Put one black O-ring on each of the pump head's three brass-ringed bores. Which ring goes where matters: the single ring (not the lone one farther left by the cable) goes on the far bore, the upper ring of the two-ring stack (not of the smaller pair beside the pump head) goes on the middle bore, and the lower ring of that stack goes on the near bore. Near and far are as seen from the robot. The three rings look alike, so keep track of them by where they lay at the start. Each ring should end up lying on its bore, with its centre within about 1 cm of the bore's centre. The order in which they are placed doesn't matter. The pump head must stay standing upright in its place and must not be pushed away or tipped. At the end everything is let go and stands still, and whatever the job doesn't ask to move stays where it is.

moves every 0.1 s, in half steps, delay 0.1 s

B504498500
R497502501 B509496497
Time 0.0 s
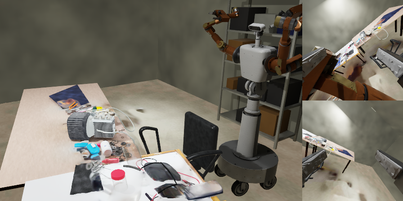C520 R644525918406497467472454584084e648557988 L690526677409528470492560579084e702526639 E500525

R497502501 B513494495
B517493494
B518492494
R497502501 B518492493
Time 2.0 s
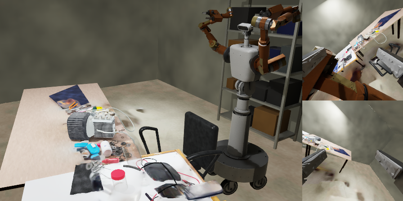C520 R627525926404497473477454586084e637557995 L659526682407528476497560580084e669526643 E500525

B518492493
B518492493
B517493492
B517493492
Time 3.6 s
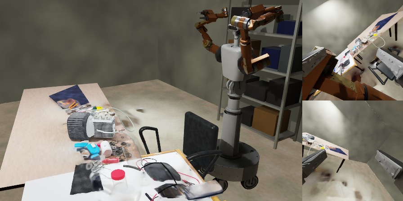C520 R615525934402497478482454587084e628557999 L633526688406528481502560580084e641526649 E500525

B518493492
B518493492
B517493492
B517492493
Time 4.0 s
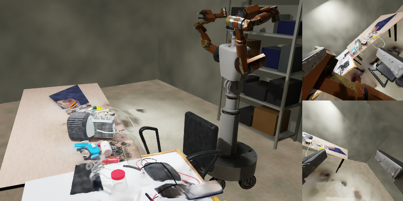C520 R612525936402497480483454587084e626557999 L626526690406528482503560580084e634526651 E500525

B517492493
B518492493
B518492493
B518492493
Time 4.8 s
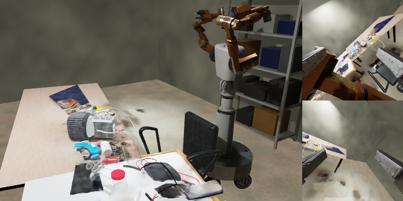C520 R606525940402497482486454588084e622557999 L613526694405528485505560580084e620526655 E500525

B518493493
B518493493
B518493493
B518492493
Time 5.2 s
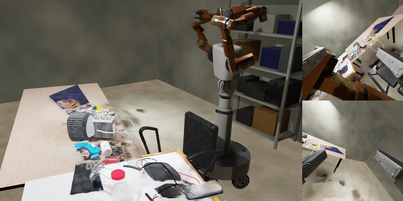C520 R603525942401497484487454588084e620557999 L607526696405528486506560580084e613526657 E500525

B517492493
B517492493
B517492492
B518492492
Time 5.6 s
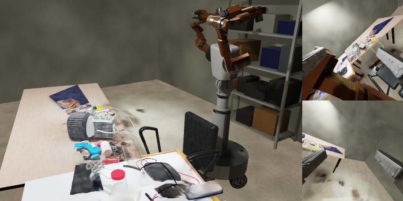C520 R600525945401497485488454588084e618557999 L601526698405528487507560579084e606526659 E500525

B518492492
B518492493
B518492493
B517493493
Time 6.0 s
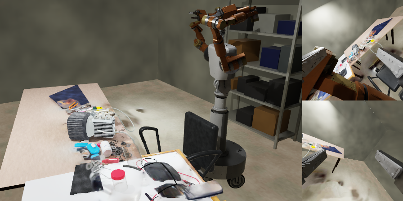C520 R597525947401497487489454588084e616557999 L594526701405528489508560579084e599526661 E500525

B517493493
B517493493
B518492493
B518492492
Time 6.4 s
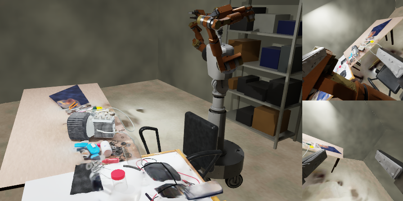C520 R594525949401497488490454589084e614557999 L588526703405528490510560579084e592526663 E500525

B518492492
B518492492
B518492493
B518492493
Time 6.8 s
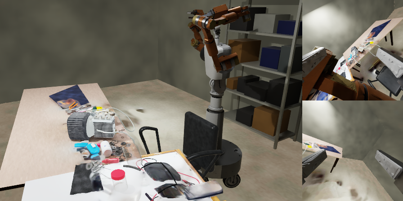C520 R591525952401497489492454589084e612557999 L581526706404528492511560579084e585526666 E500525

B518492493
B517493493
B517493492
B517493492
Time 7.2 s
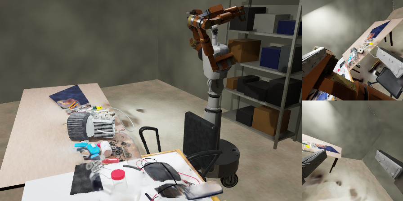C520 R588525954400497491493454589084e610557999 L575526708404528493512560579084e578526668 E500525

B517492493
B518492493
B518492493
B518492493
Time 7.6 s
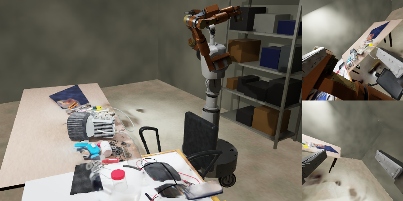C520 R586525957400497492494454589084e609557999 L569526711404528494513560579084e571526671 E500525

B518492493
B518493492
B518493492
B518493493
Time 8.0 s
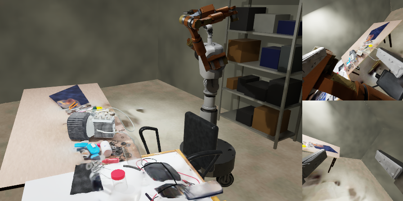C520 R583525959400497494496454589084e607557999 L563526714404528496514560579084e565526674 E500525

B517492493
B517492493
B517492492
B518492492
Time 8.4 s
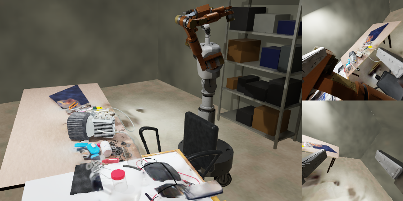C520 R580525961400497495497454589084e605557999 L557526716404528497515560578084e558526676 E500525

B518493492
B518493493
B518493493
B517492493
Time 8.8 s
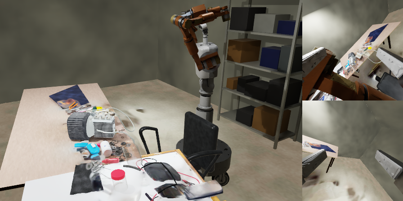C520 R578525964400497496498454589084e603557999 L550526719404528498516560578084e551526679 E500525

B517492493
B517492492
B518492492
B518493493
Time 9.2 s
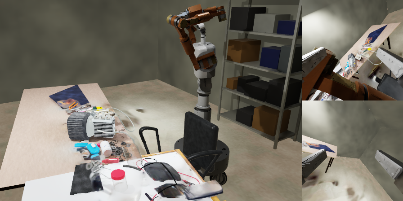C520 R575525967400497498499454589084e601557999 L544526722404528500517560578084e545526682 E500525

B518493493
B518493493
B518492493
B518492492
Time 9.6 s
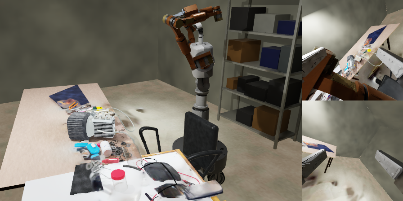C520 R572525969400497499501454589084e600557999 L538526725404528501518560578084e538526685 E500525

B518492492
B518492493
B517493493
B517493493
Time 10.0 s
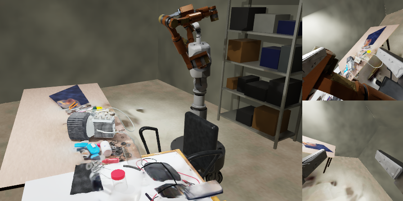C520 R570525972400497501502454589084e598557999 L532526728404528502519560577084e531526689 E500525

B517493493
B518492492
B518492492
B518492493
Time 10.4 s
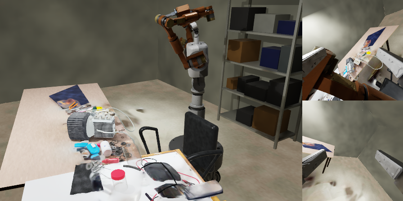C520 R567525975400497502503454589084e596557999 L526526732404528504521560577084e525526692 E500525

B518492493
B518493493
B518493493
B513495494
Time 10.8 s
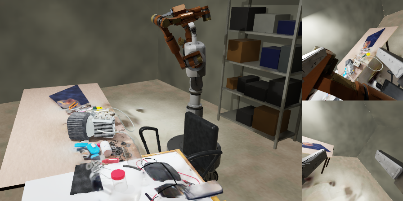C520 R565525977400497503504454589084e595557999 L520526735404528505522560577084e519526695 E500525

B508496496
hold
hold
hold
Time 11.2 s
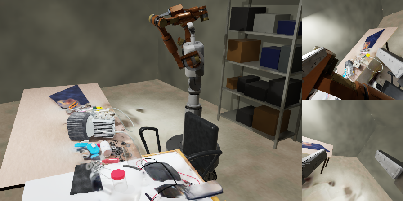C520 R564525978400497504505454589084e594557999 L518526736404528506522560577084e516526697 E502526

hold
hold
E782538
E782538
E738515
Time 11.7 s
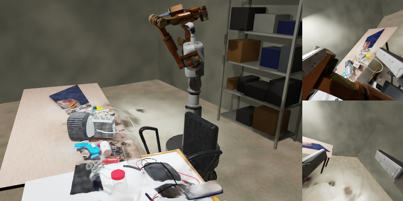C520 R564525978400497504505454589084e594557999 L518526736404528506522560577084e516526697 E521530

E668501
E596500
E527500
hold
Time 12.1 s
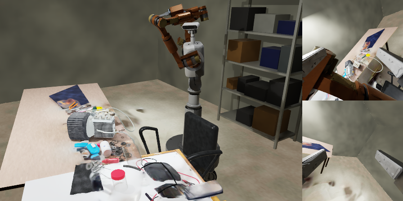C520 R564525978400497504505454589084e594557999 L518526736404528506522560577084e516526697 E556532

hold
L500500500e500500500
L496504501498500497500e498504497
L491506502494502495500e495508496
L487508503492502493500e492510493
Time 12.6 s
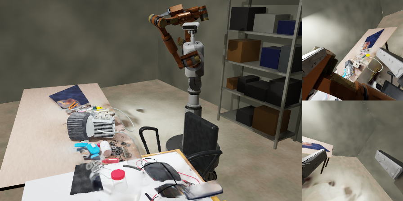C520 R564525978400497504505454589084e594557999 L518526737405529506524561575084e515527696 E556532

L482512503491502492500e491514492
L478516504487504490500e489518489
L476518506485506487500e487520487
L472520506485506484500e486524485
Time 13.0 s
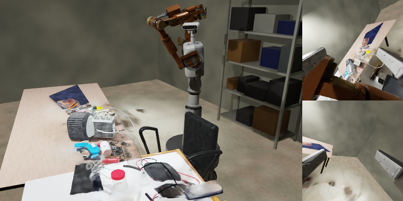C520 R564525978400497504505454589084e594557999 L513529738407537506531567568084e513530694 E556532

L469524506482508483500e485526484
L464528505481510482500e484530482
L461530505481510482500e484532479
L461532505480510480500e486534478
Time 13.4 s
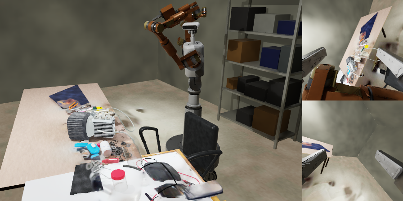C520 R564525978400497504505454589084e594557999 L506535739414550506545571555084e510536690 E556532

L458534505481512479500e486536478
L455538504481516479500e486540475
L451542502480516478500e488542474
L450544501482516476500e489542473
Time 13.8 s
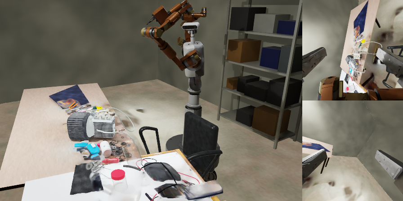C520 R564525978400497504505454589084e594557999 L497543741424564506561569538084e507544685 E556532

L449546499482518476500e492542473
L446550496482520476500e494544472
L444554493484522477500e497546470
L445556492486522478500e498546468
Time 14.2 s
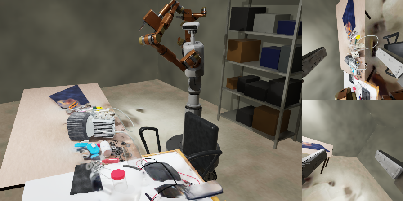C520 R564525978400497504505454589084e594557999 L485553740437577508577561517084e506553679 E556532

L443560489486522478500e502544470
L442564484486522478500e505544468
L443570479488522479500e508546468
L443574476490524480500e510546467
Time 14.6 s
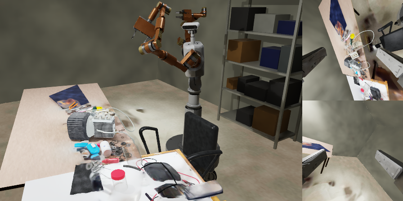C520 R564525978400497504505454589084e594557999 L473567738452587509587549496084e507562673 E556532

L442576471491524482500e514544466
L447578468492522483500e518540468
L449584461492522483500e521540468
L450586455492522483500e522538470
